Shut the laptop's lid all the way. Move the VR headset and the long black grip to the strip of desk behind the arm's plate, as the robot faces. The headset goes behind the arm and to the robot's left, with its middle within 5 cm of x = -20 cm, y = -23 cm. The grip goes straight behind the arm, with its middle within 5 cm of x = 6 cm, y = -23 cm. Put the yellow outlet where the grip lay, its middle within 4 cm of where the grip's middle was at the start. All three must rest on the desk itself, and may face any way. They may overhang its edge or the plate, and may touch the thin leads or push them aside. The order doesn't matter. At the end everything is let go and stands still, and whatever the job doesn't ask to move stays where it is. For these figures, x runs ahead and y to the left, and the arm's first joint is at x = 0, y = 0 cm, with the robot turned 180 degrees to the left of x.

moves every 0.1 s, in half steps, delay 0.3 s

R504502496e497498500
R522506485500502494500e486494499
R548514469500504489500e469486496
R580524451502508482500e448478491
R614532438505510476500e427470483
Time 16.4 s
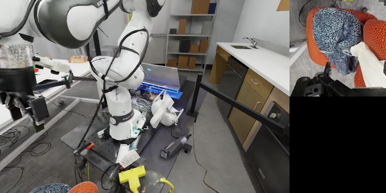C531 R417569318487599491592509461089e493484423

R644540432511514471500e413462471
R672544433517516468500e404456455
R696544441524520467500e400452437
R714544454532522470500e405452419
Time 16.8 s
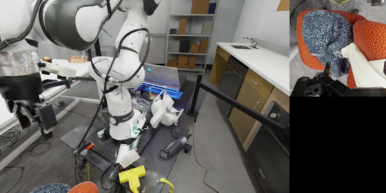C531 R428573312494599491591502459089e487482422

R727544474538522473500e412452402
R735544497545524478500e425454387
R737544523550524483500e441458378
R732542547554524491500e461464373
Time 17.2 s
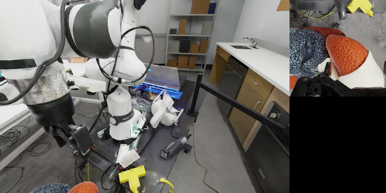C531 R457581304509600500587492451089e474478417

R721540568554522499500e481470371
R705536585555522506500e499476375
R685534596552520512500e514482383
R660528602548518516500e526486396
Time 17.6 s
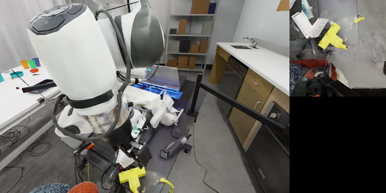C531 R492588309518596519581496441089e464473404

R635524598542516519500e533492409
R608518590536514518500e535494426
R582510574529512517500e533498442
R555502550522508512500e528498457
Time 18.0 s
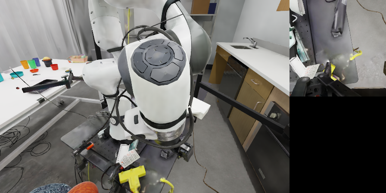C531 R518595324516591538575514436089e464470390

R533494527515506508500e519500471
R521490511513504505500
R515488505508504503500
R514486503507504502500
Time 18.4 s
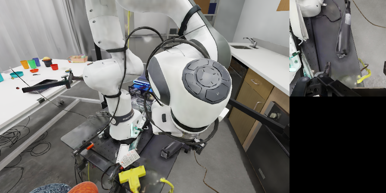C531 R530598335511587548571527435089e467469383

R511486503507504502500
R513486505507504502500
R511488503506502500500
R507494502
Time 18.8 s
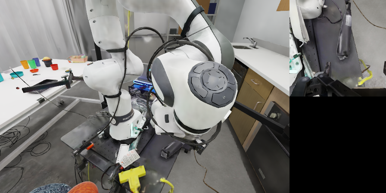C531 R530598335511586549571528435089e468469382

hold
hold
hold
hold
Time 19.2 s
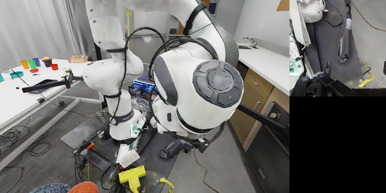C531 R532597336511585551570530435089e469469381

hold
hold
hold
R500518511499502499500
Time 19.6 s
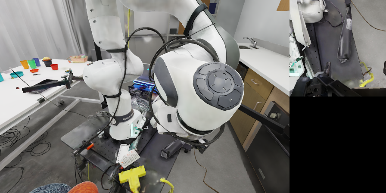C531 R532597336511585552570531435089e469469381

R499538523496502498500
R497566538493502495500
R494590549489502494500
R491604555488502492500
R488610558488500492500
R487610556486500494500
R485608555485498492500
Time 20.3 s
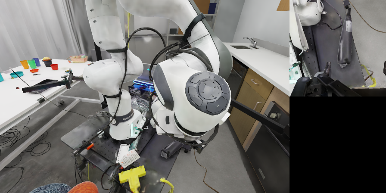C531 R533605342514585551568529433089e470469380

R484608553485498492500
R481608553485498492500
R480580535486498497500
R478554518489496500500
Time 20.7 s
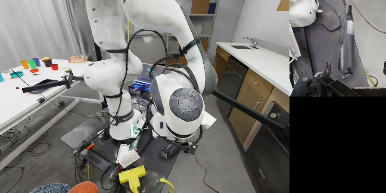C531 R533620350519586547568524430089e475470376

R480528499490494501500
R485514492492496500500
R488508490490496498500
R488508490490496498500
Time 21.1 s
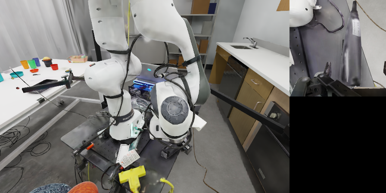C531 R533629356520587546568522430089e480471373

R486508494493496498500
R486506499
R490502501
R494500500
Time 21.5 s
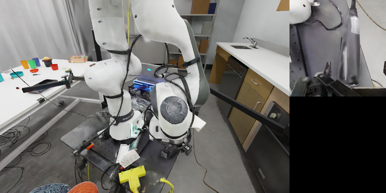C531 R532629355520588544568520430089e481471372

hold
hold
hold
hold
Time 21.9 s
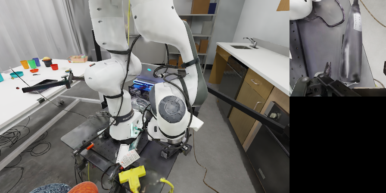C531 R531630355519588543569519430089e481471373

hold
hold
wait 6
R503514509501502501494
R506526516501502501494
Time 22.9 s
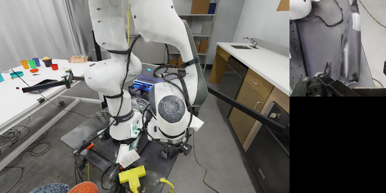C531 R531630354520588542569518430089e481471373

R508542520501500501493
R508556523
R504554516
R504554513
R510550507
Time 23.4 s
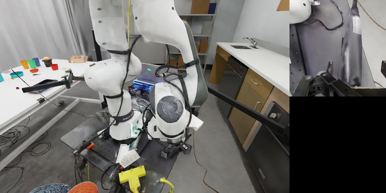C531 R532631357522588543568518429080e483471372

R514546503
R514538501
R513536499
R513536499
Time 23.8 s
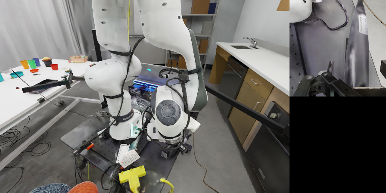C531 R532636360521588543568519429080e488473368

R513536499
R513538502
R513538502
R510534499
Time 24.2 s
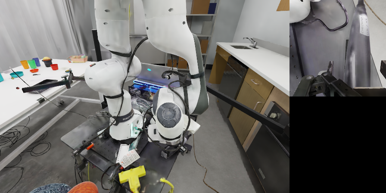C531 R532639361521588543568519429080e491474366

R509528497497498503460
R507524493497498503460
R507520493497498503460
R507518493497498503460
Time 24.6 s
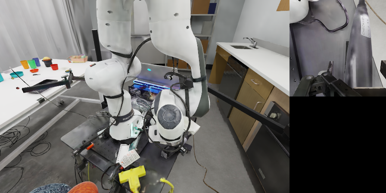C531 R533641362521588544568519429080e494476365

R507518493497498503460
R504518496497498503460
R501516499500498503460
R501516499500500503460
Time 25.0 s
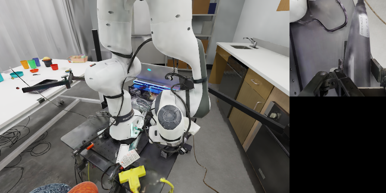C531 R533641362521588543568518429049e495476364

R501516499500500503460
R501516499
R501516499
R501516499
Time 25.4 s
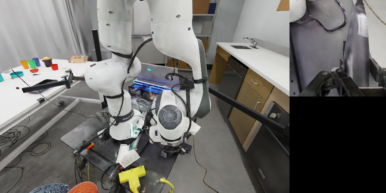C531 R534642362521588543568518429047e494476364

R501516499
R501516499
R501516499
R501516499
R501516499
R501516499
R501516499
R501516499
R501516499
R496490487
R490462474
R480424458
R475386447
R463360442
R447346440
R426352435
R412362429
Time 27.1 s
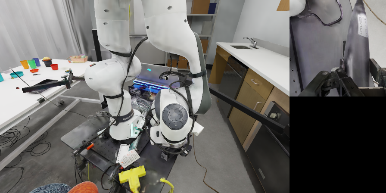C531 R533633353518589543570519431047e485473369

R402374424
R400384421
R397390418501502504490
R397392416
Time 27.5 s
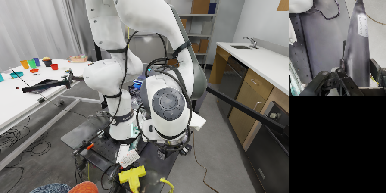C531 R525617342520588542570517431047e469470381

R387400419503496506490
R378406422504494504490
R364416430504488504490
R355424435506484503490
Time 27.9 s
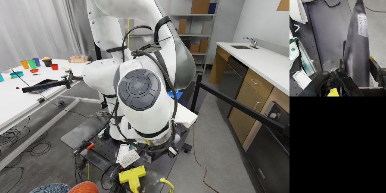C531 R512603329521589541569516430047e461470390

R346436446507480505490
R339444453507478505490
R333456461508476506490
R329464468508474506490
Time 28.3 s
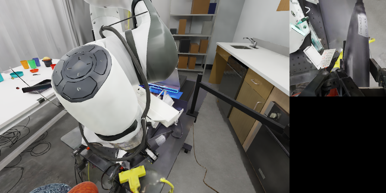C531 R492591316519589541574515434047e459470391

R325474479508472506490
R324480489508472506490
R322488502508472506490
R321494513508472506490
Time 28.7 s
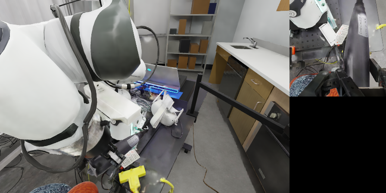C531 R469587310514590542581514443047e458470389

R322502526508472506490
R326510536508472506490
R330520546508472506490
R335528552507472505490
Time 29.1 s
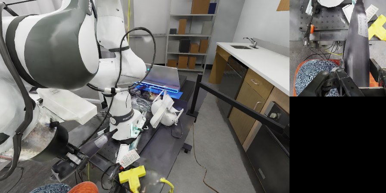C531 R446587310507590543588515455047e457470387

R346538566504474504490
R357548581503476503490
R379558604501480501490
R398562619501484499490
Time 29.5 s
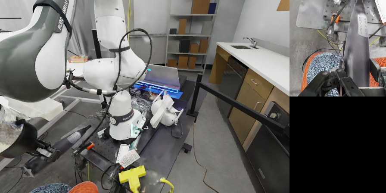C531 R426591316501589546593516466047e456470386

R426566635500488497490
R445566641497492497490
R469566646496494496490
R487564648493496495490
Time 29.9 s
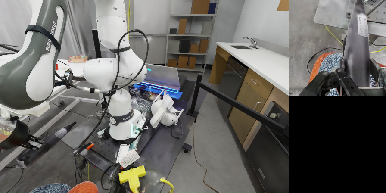C531 R408599329497588547595516475047e455471387

R500564647492498494490
R506564645492500494490
R509564636492500494490
R508566632492500494490
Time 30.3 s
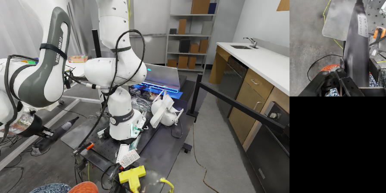C531 R402610350499588548596514476047e454471393

R508568618493500495490
R506572606494500497490
R505578588
R501582578
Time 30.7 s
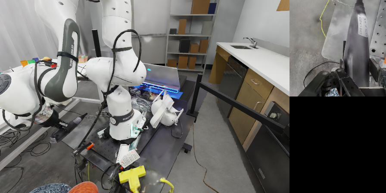C531 R402620371502589546596510475047e455472399

R499578564504496502490
R495574559508494500490
R494560546511494500490
R494548538511494500490
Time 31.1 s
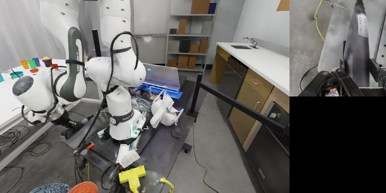C531 R404633382505592539596507472047e451472390

R493530528511494500490
R489514518507496502490
R488504511
R490500507
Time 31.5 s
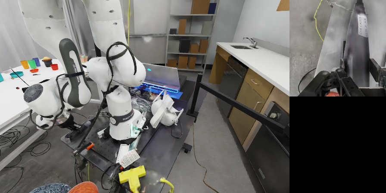C531 R405640386504591541596508473047e444474371

R491500505
R493500507
R494500505
R494500505
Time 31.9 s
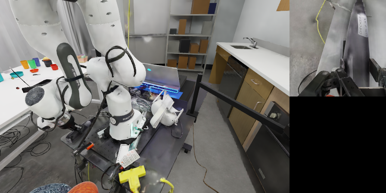C531 R404641387503590543596509475046e442476364

R498500504
hold
hold
hold
hold
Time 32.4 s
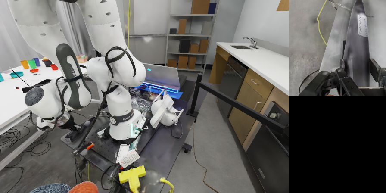C531 R403641388503590544596509475046e442476363

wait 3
R501500499500498500530
R501500499500498500530
R501500499500500500530
R501500499500500500523
R501500499500500500514
